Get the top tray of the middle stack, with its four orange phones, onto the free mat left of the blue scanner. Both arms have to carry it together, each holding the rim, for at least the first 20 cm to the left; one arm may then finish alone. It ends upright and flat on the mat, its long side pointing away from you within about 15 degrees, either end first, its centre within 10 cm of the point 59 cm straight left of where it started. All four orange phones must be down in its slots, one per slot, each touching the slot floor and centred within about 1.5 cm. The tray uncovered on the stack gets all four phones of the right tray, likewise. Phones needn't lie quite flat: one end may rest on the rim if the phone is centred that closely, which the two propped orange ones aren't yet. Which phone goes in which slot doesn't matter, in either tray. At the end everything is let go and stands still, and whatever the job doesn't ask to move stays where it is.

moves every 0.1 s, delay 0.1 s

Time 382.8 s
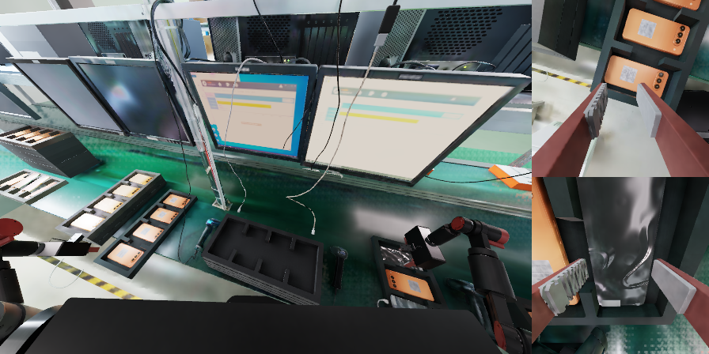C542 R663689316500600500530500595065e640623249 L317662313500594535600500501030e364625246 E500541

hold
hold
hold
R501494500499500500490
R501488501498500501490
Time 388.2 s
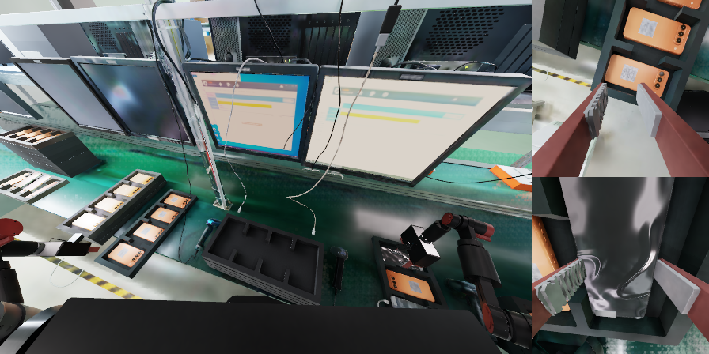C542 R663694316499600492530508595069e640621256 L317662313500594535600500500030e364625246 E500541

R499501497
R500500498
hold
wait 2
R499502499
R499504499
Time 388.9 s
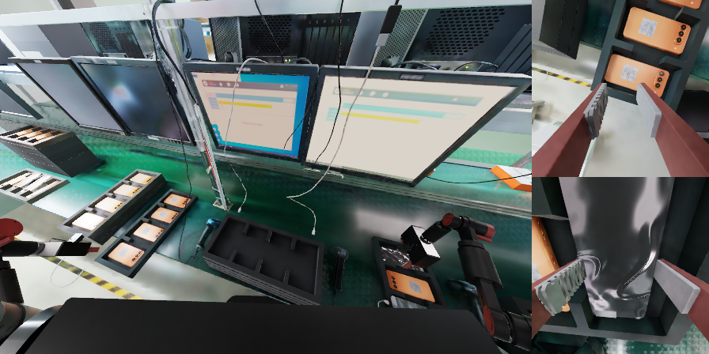C542 R663694316499600492530508595069e640621256 L317662313500594535600500500030e364625246 E500541

R500503499
R500503498
R500503498
R500502498
R499501498502500500495
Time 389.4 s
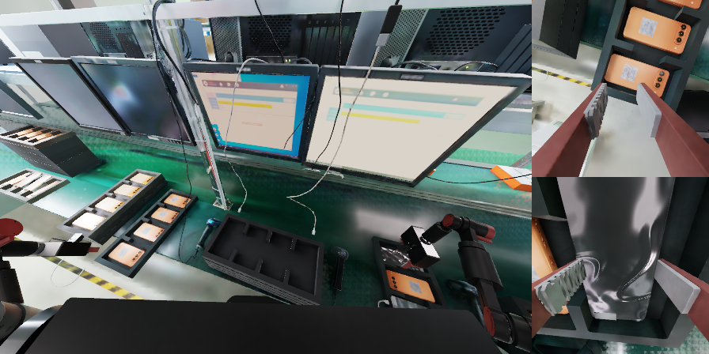C542 R663694316498600493530507595069e640622255 L317662313500594535600500500030e364625246 E500541

R499500499503500499495
R500500498504500499500
R500500498504500499506
R500500497504500498500
R500500497505500498500
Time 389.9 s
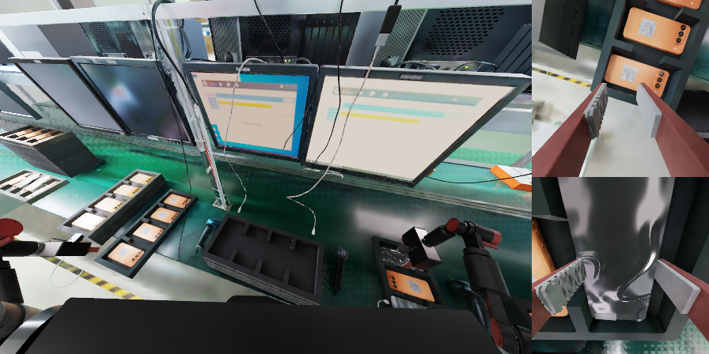C542 R663693316500600501530499595069e640623249 L317662313500594535600500500030e364625246 E500541

R500500497505500499500
R500500496505500498500
R500500495506500498500
R500499496506500498500
R499499497506500498500
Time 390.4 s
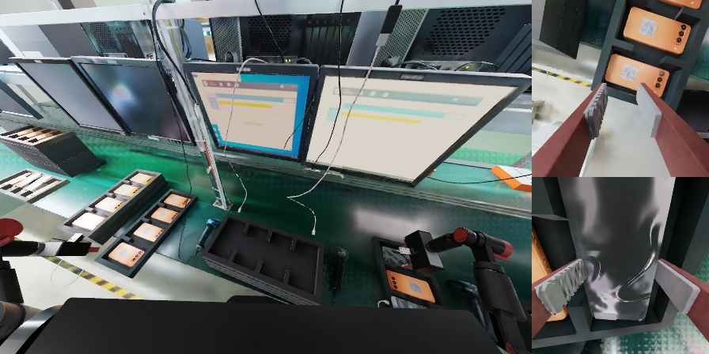C542 R663692316504599513530487594069e639625239 L317662313500594535600500500030e364625246 E500541

R499500496507500498500
R499500496507500498500
R499499496507500498500
R499499496507500498500
R498500496506500498500
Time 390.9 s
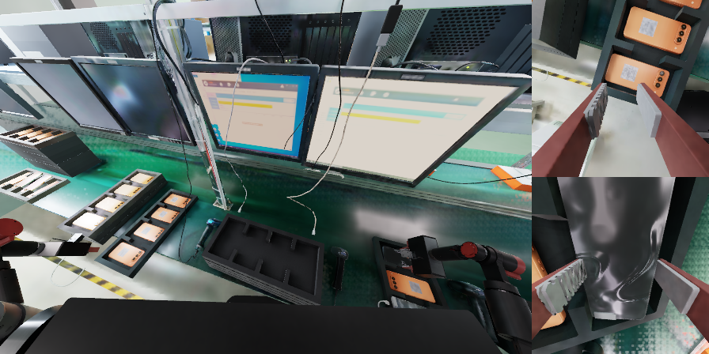C542 R663691315509596527529472591068e638626227 L317662313500594535600500500030e364625246 E500541

R498500495506500498500
R498499495507500498500
R499499495508500498500
R499500496508500498500
R498500496508500498500
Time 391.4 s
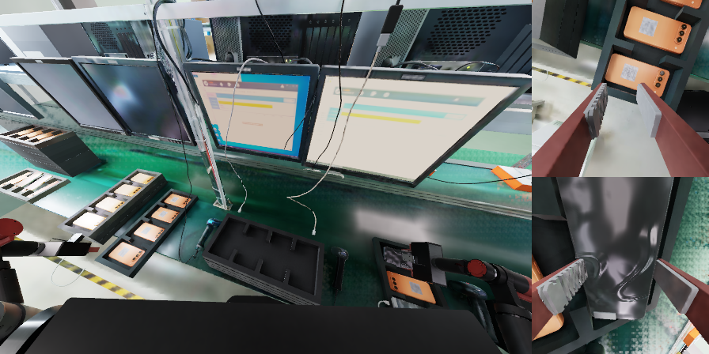C542 R663689314513590541527457586067e634626215 L317662313500594535600500500030e364625246 E500541

R498499496508500498500
R499499495509500498500
R498500495509500497500
R498500495509500497500
R499500495509500498500
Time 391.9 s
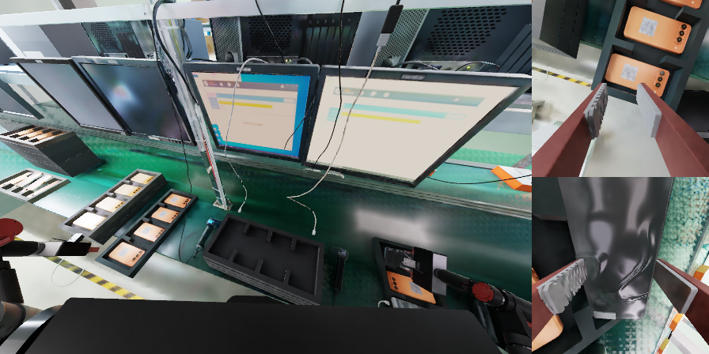C542 R662687313518581556524441577067e628625203 L317662313500594535600500500030e364625246 E500541

R499501496505500499500
R498501496505500499500
R498500496508500498500
R499501496505500498500
R499502496504500499500
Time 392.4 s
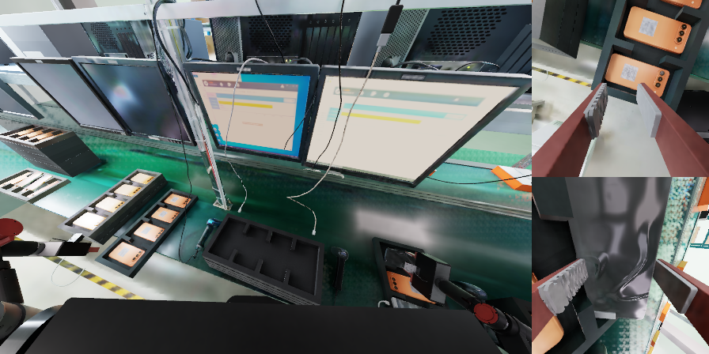C542 R662686312521571567522430568066e623623195 L317662313500594535600500500030e364625246 E500541

R499501497506500498500
R499501497503500499500
R499502498
R500502498
R500502498
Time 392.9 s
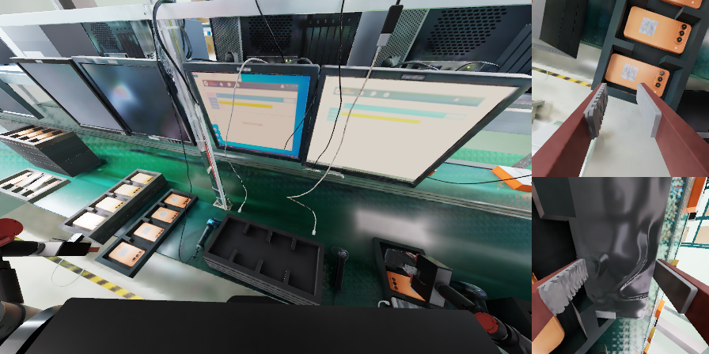C542 R662686311522566571520425563066e621622192 L317662313500594535600500500030e364625246 E500541

R499502499
R499502498
R500502498
R500502499
R499502499
R499502498
R500502498
R500502498
R499502498
R498500495
R498498492498500501500
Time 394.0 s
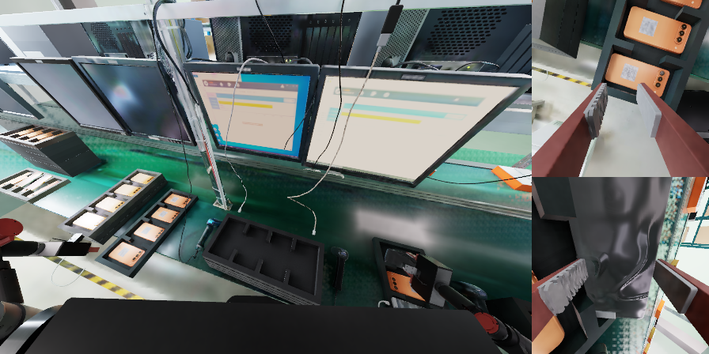C542 R662686311522566571520425563066e621621192 L317662313500594535600500500030e364625246 E500541

R497498491497500501500
R497498490
R497498490497500501500
R497498490496500501500
R498498490
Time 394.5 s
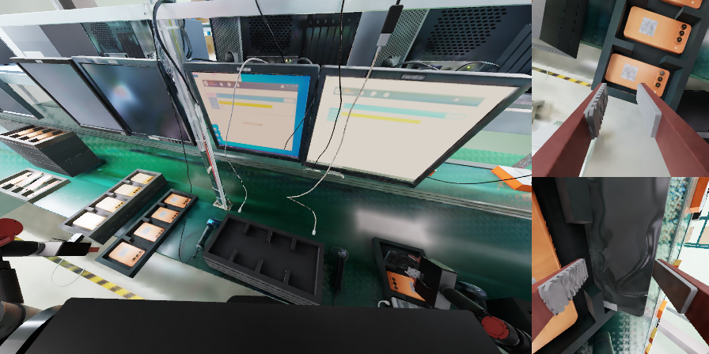C542 R660683307521569569521428566066e621620189 L317662313500594535600500500030e364625246 E500541

R497499490498500500500
R497499490497500501500
R498499490497500501500
R497499490497500501500
R497499490
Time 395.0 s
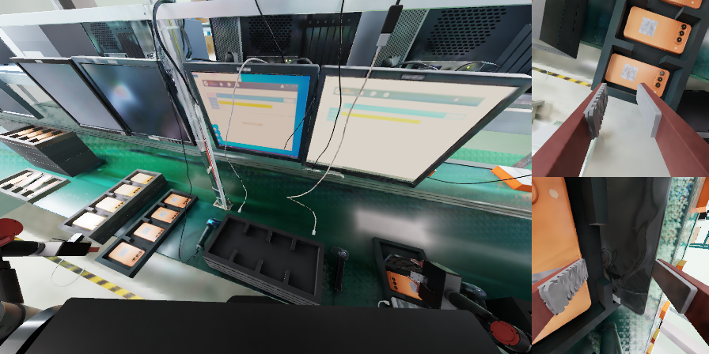C542 R659682302520573566522431569066e621618186 L317662313500594535600500500030e364625246 E500541

R498498491498500500500
R498497492497500500500
R499492496
R500487499498500501500
R501491500
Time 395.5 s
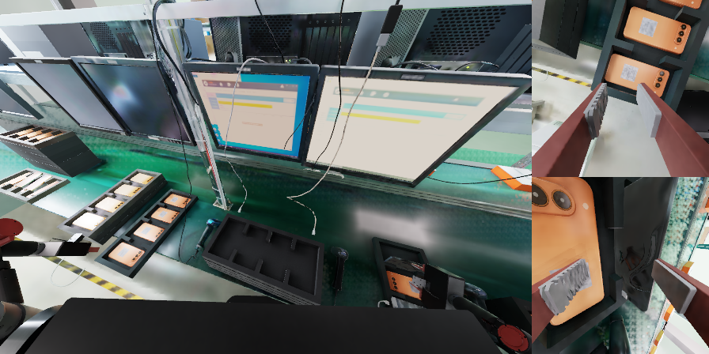C542 R656681298519577562523436573066e621616185 L317662313500594535600500500030e364625246 E500541

R502493504494500501504
R502492506488500503500
R503490509485500504490
R504491509483500505494
R504490510482499504493
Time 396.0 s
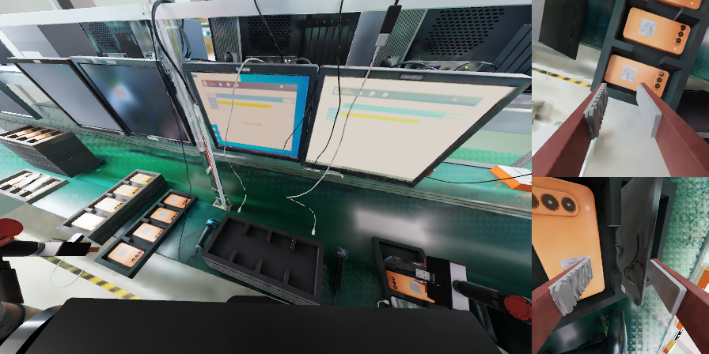C542 R657677299514589544527454584055e632618197 L317662313500594535600500500030e364625246 E500541

R504490510483499504495
R504489511483500504492
R504489511483500505494
R503492509489500503492
R502495506494500501494
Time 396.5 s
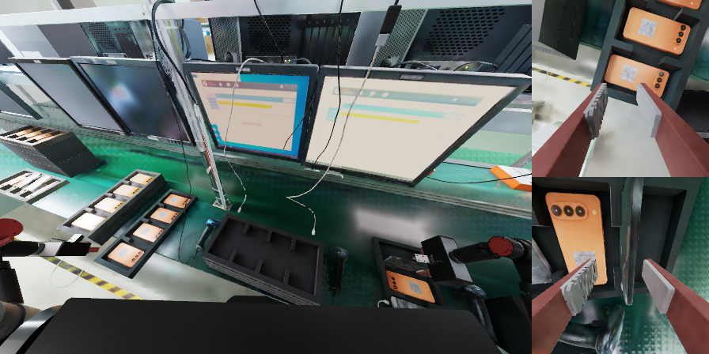C542 R659673304504599514530485594044e647619225 L317662313500594535600500500030e364625246 E500541

R501497504494500502500
R501498503494500502500
R501497504495500501500
R501498503
R501501502
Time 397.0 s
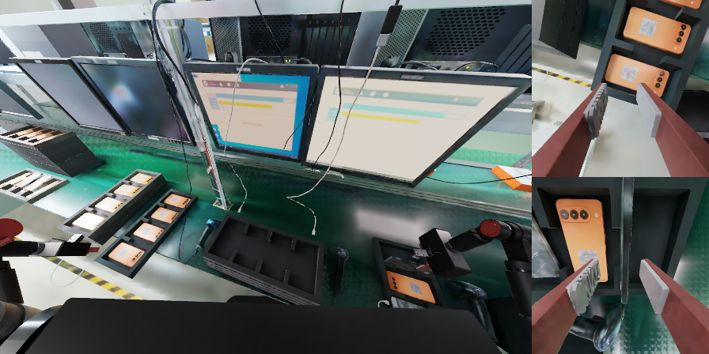C542 R659672305501600503530497595040e649618236 L317662313500594535600500500030e364625246 E500541

R501503501499500500500
R500503501
R500503501499500501500
R500503501
R500501501500500500495
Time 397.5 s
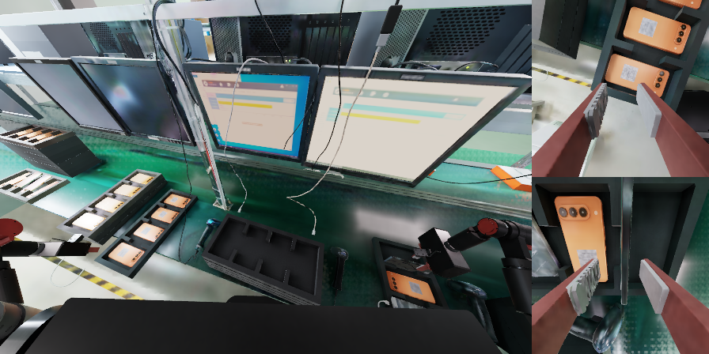C542 R660674305500600501530499595040e649618238 L317662313500594535600500500030e364625246 E500541

R500500501500500500495
hold
hold
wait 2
R501506501
R501512503
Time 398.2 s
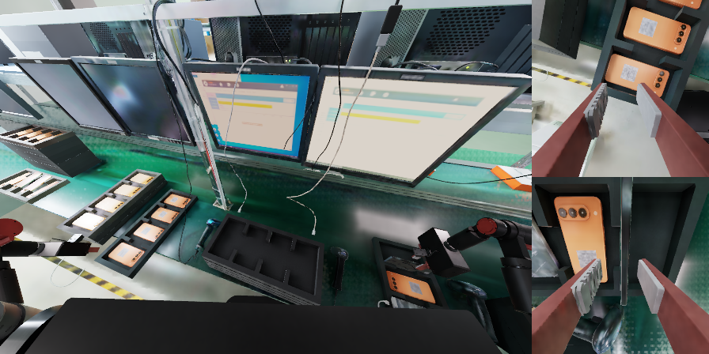C542 R660674305500600501530499595036e649618238 L317662313500594535600500500030e364625246 E500541

R501513503
R501509502
R500509502500500500478
R500512503500500500478
R500508502500500500488
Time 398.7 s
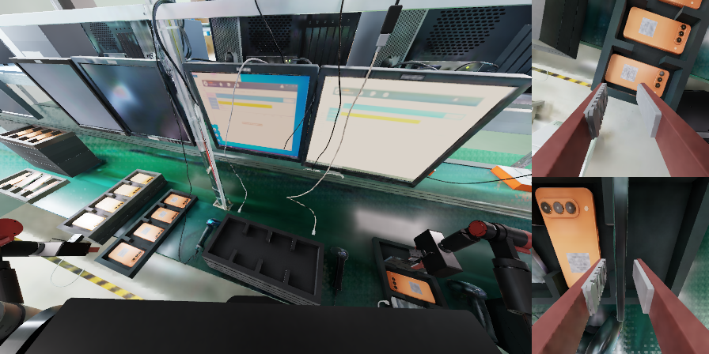C542 R660680306500600500530500595022e647619238 L317662313500594535600500500030e364625246 E500541

R500503501500500500482
R500501500500500500483
R501500500500500500492
R501500501500500500492
R500497501500501499492
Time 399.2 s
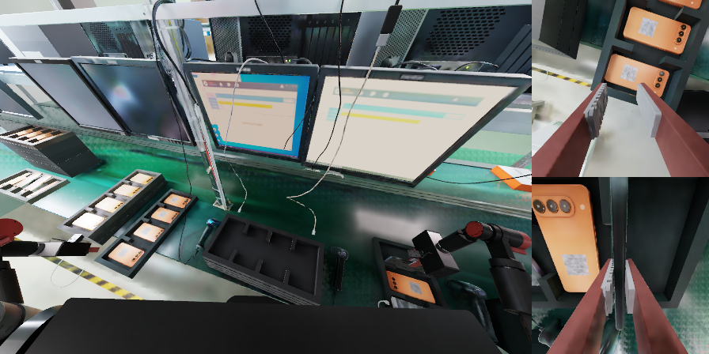C542 R660682307500600500530500595009e647620239 L317662313500594535600500500030e364625246 E500541

R500494501
R501490500
R501487501
R500487502
R500486501
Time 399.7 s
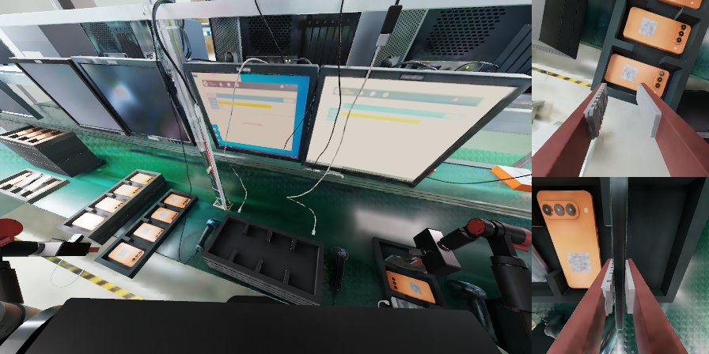C542 R660678307501600500530500595009e647619240 L317662313500594535600500500030e364625246 E500541

R500489501
R501489501
R501487501
R501487501
R500493501
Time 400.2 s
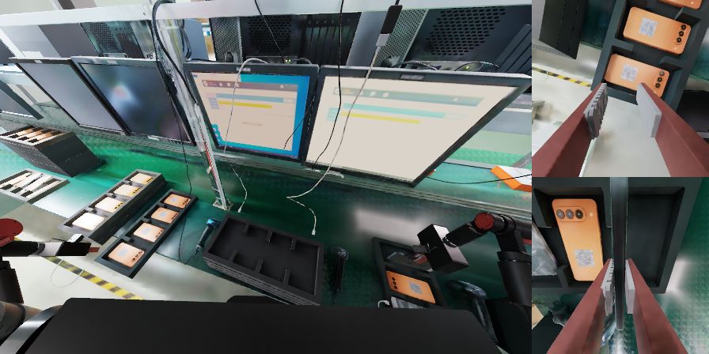C542 R660671307501600500530500595009e649618241 L317662313500594535600500500030e364625246 E500541

R500498501
hold
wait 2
R496499501501500501492e500500500
R485497506502499502492e497502503
R470493511502499503492e493505508
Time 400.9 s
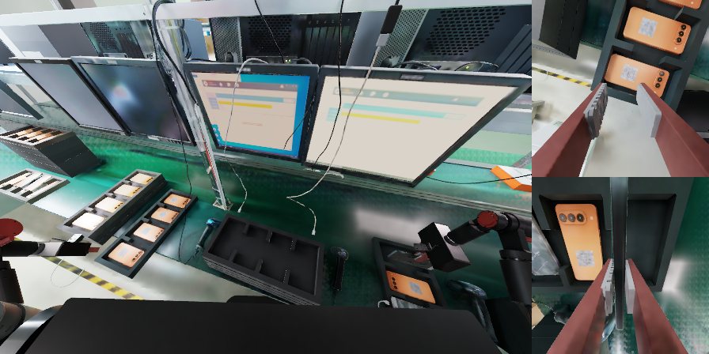C542 R659669309500600501530499595009e648618243 L317662313500594535600500500030e364625246 E500541

R456489515503499504492e489507513
R444485518505499504492e486509515
R433481517505498505492e483509519
R426476513505496506492e481509522
R421472508506496506492e478508524
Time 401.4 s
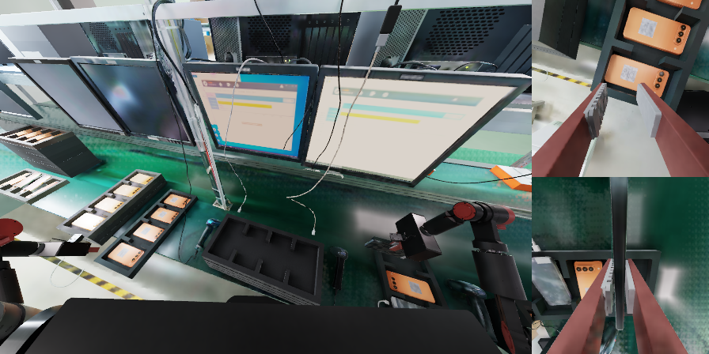C542 R630661317492599509529494596009e642621250 L317662313500594535600500500030e364625246 E500541

R420470502506496505492e476507526
R422468494506494504492e475505528
R426468487507493504492e474503528
R432470481507493503492e473502527
R441472476507494502492e472499528
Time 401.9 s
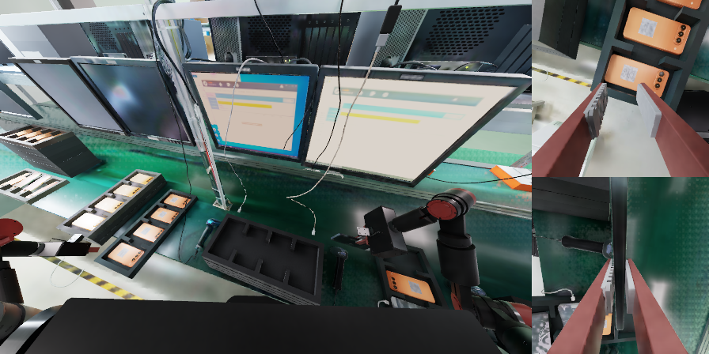C542 R588645315482597519521485596009e629624264 L317662313500594535600500500030e364625246 E500541

R450475474508494501492e473497526
R459480473508493500492e475496525
R468484474508494500492e476495522
R476488477508495499492e478494520
R483491481507496499492e481494517
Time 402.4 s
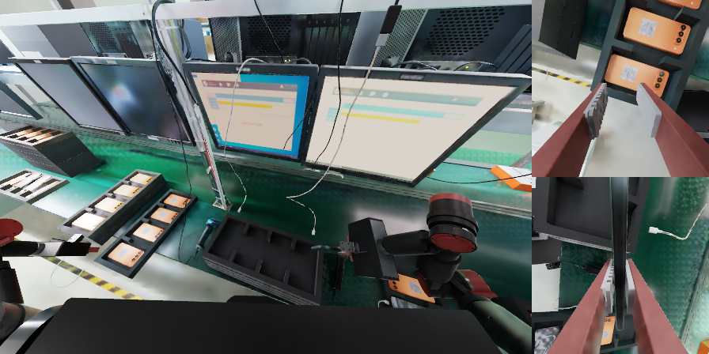C542 R564634301479593531512471595009e616623277 L317662313500594535600500500030e364625246 E500541

R488493486506497499492e485495513
R492496490505497499492e489496509
R496498494503498500492e495498504
R499499498e499499501
hold
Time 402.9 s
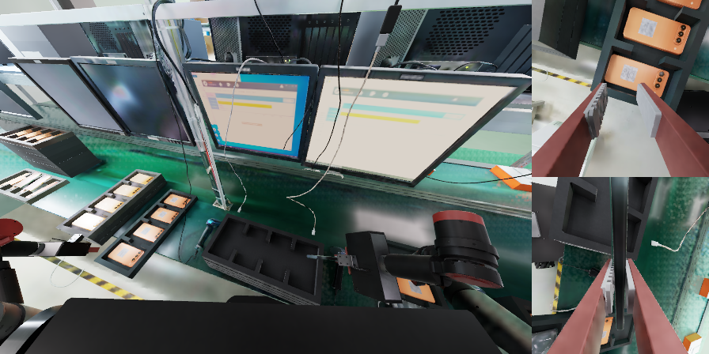C542 R560631295479590537507463593009e610621283 L317662313500594535600500500030e364625246 E500541

hold
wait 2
R497500501499501501492e499500500
R488499502497503505492e496501500
R477498503495506509492e493502499
R466497505492510513492e489503500
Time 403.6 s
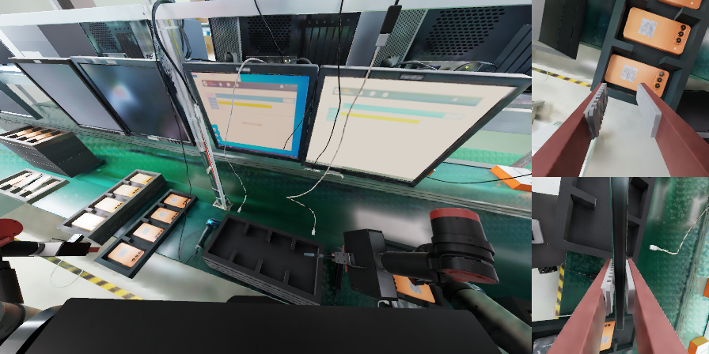C542 R556630296475590536512466593009e609621283 L317662313500594535600500500030e364625246 E500541

R457495508489513516492e486503499
R450495510487515518492e483504498
R444495512484518519492e482505497
R441495515482520520492e479504497
R439497517481522520492e479505495
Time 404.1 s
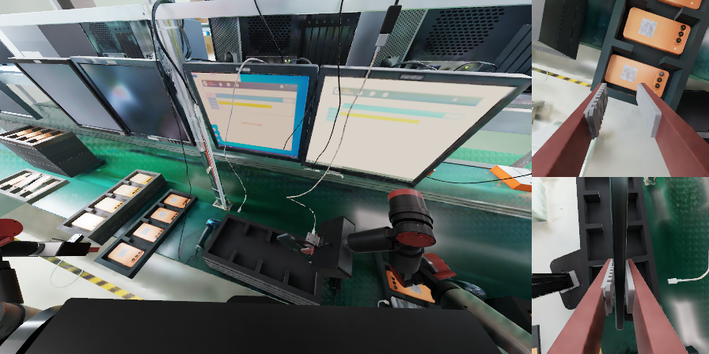C542 R530628302454585525547499588009e600623282 L317662313500594535600500500030e364625246 E500541

R438500519479523519492e477504495
R437503521478524518492e476503495
R439506522478524516492e476503494
R443510522479524514492e476502494
R446514521479524513492e477502493
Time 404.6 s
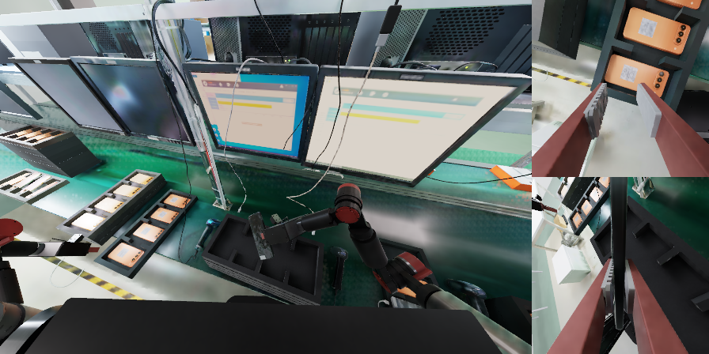C542 R496630314436574519572550548009e588625280 L317662313500594535600500500030e364625246 E500541

R450516519480522512492e478502492
R455518516483520510492e480501492
R461519514485519509492e482501493
R466518511486517508492e484500493
R472517509489513506492e485499495
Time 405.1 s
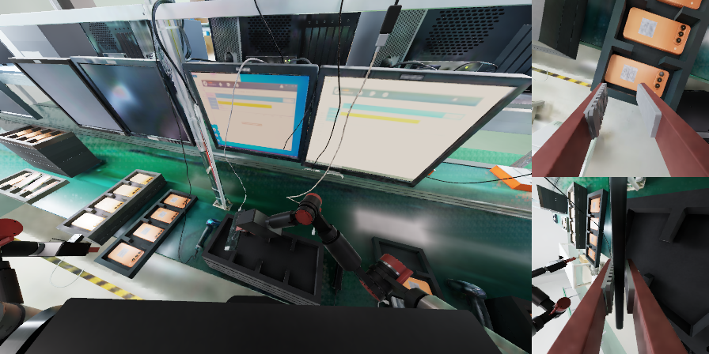C542 R472640324429567522568573497009e577626276 L317662313500594535600500500030e364625246 E500541

R478514507492510504492e488499496
R485510504494508503492e492499497
R492505502497504502492e496500498
R497502501e498500499
hold
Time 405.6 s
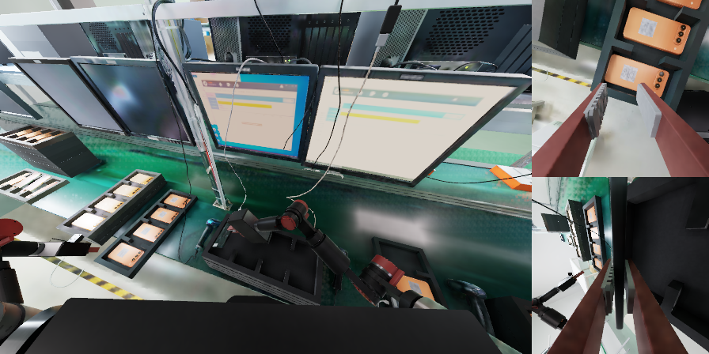C542 R463646327428565525561576478009e572626274 L317662313500594535600500500030e364625246 E500541

hold
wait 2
R499506500
R498512500
R498513499
R498513499
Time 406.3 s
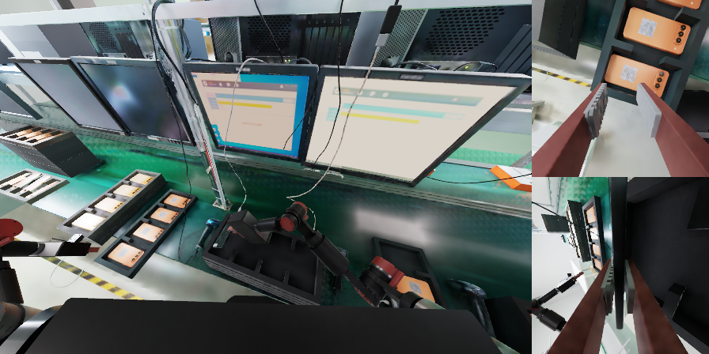C542 R463648327428565526561576478009e572626273 L317662313500594535600500500030e364625246 E500541

R497514500
R498508500
R498507500500499500492
R496511500
R495513500
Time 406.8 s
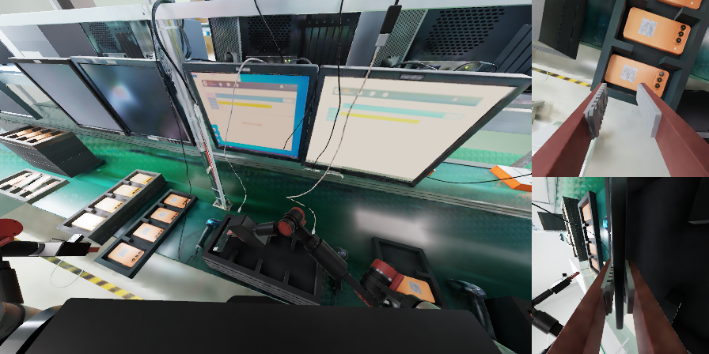C542 R461655327428565525561576478009e572627272 L317662313500594535600500500030e364625246 E500541

R496510500
R497508500
R496507501
R496503501500500500514
R497500501
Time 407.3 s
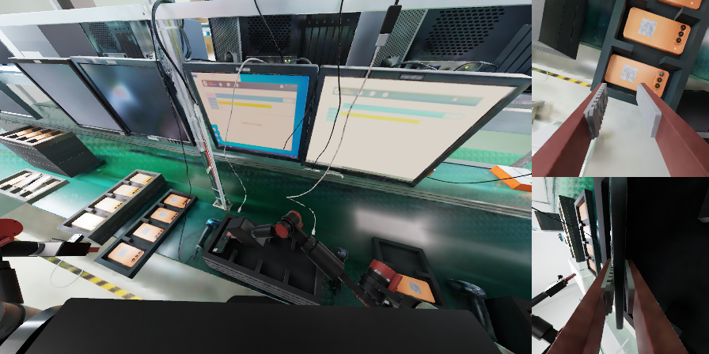C542 R459660327428565525561576479011e571627271 L317662313500594535600500500030e364625246 E500541

R498498501500499500510
R498498500
R500501499499500497510
R503504499498500495509
R505507499498500494506
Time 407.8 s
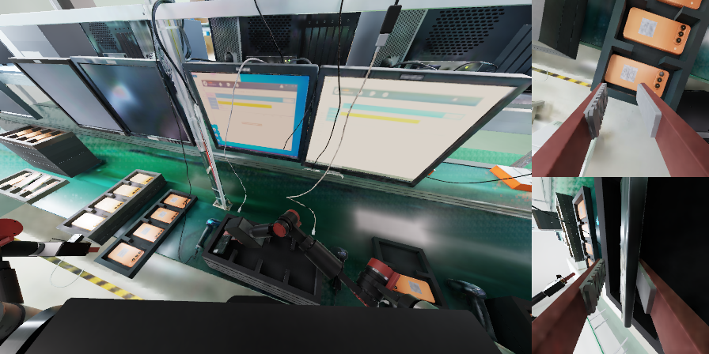C542 R458660327429567523563575478030e569626272 L317662313500594535600500500030e364625246 E500541

R507509498498500493500
R506510498498500493500
R506510498498500494500
R507507498499500496500
R507505498499500497500
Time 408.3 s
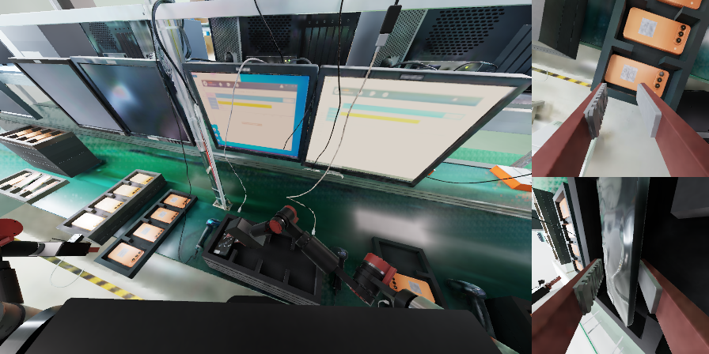C542 R462664326437575520571566475034e568624274 L317662313500594535600500500030e364625246 E500541

R508500497
R508494497
R506491498
R503488499
R502487500
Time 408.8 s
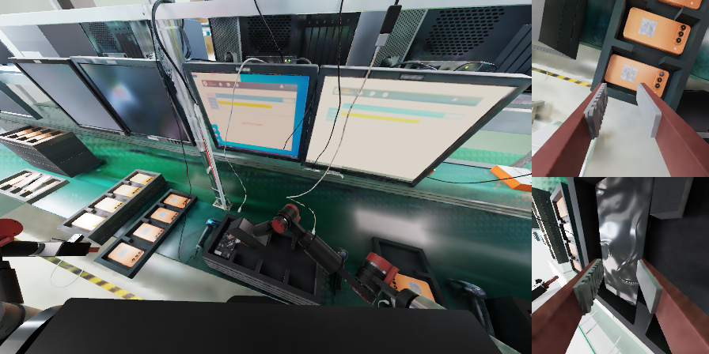C542 R465662324439577520572564475034e569624275 L317662313500594535600500500030e364625246 E500541

R502487500
R503487499
R502492500
R501492500
R501488500
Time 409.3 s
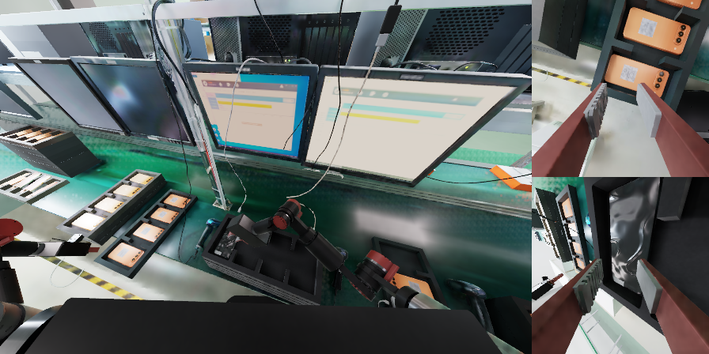C542 R466655324439576520572564475034e569623277 L317662313500594535600500500030e364625246 E500541

R502487500
R501490499
R500496500
hold
hold
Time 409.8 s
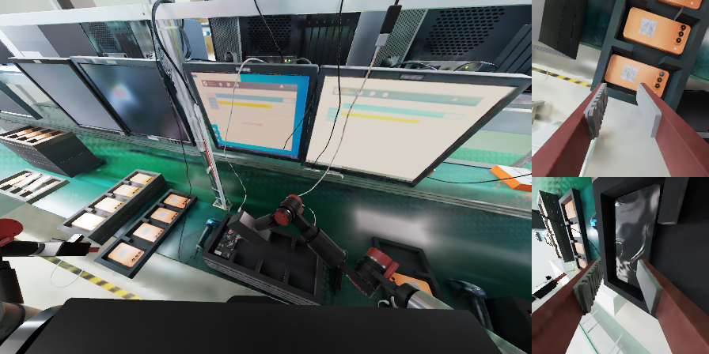C542 R466651324439577520572564475034e569622278 L317662313500594535600500500030e364625246 E500541

hold
R504499500e502501499
R514498500500498499500e507504497
R526497500501496499500e514508495
R539498500502495499500e522512492
R553498499503493498500e528515488
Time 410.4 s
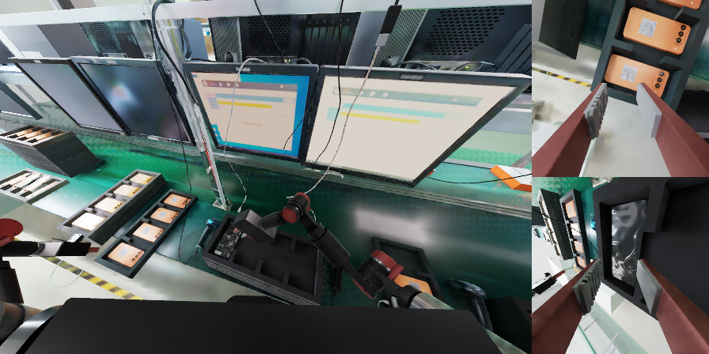C542 R474649324439577519574564480034e573624277 L317662313500594535600500500030e364625246 E500541

R565498498504492497500e532516485
R575499495506491496500e536516482
R584500491508490493500e540515478
R590502486509490491500e542513476
R593503479509489489500e544510473
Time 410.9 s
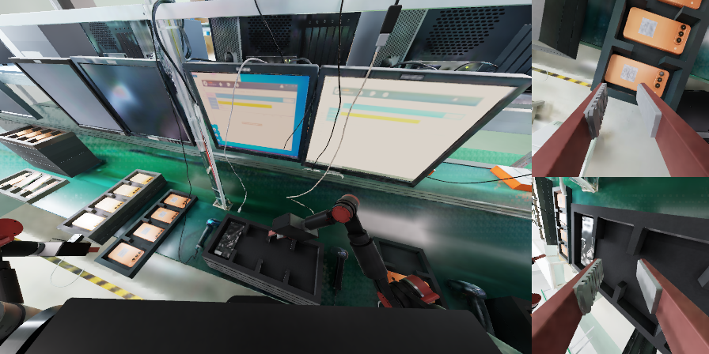C542 R514648320443580518582558502034e592632267 L317662313500594535600500500030e364625246 E500541

R594504473510489486500e543507472
R590503469510488484500e542504472
R584503465508488482500e539500474
R575502465507489482500e535497475
R564501467505490483500e531496478
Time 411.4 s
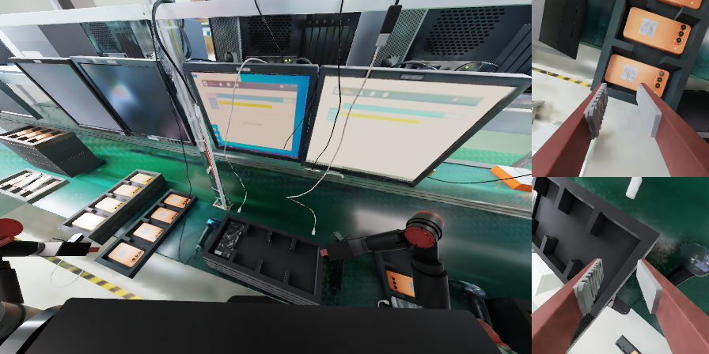C542 R561649304464591522591529531034e613635252 L317662313500594535600500500030e364625246 E500541

R552500471503491485500e524495483
R538499478502493488500e518496487
R521499487501497493500e511497492
R507500495e504499496
hold
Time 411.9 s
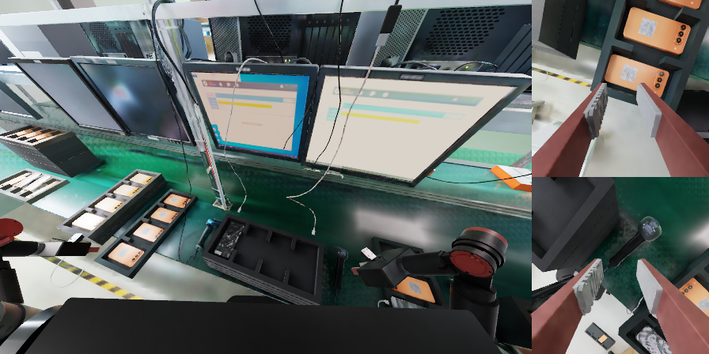C542 R582648292481595523590508543034e623633245 L317662313500594535600500500030e364625246 E500541

hold
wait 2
R501501500500499500500e501500500
R503503501499497499500e502499501
R506505502497495498500e503498503
R510508503495493498500e505497504
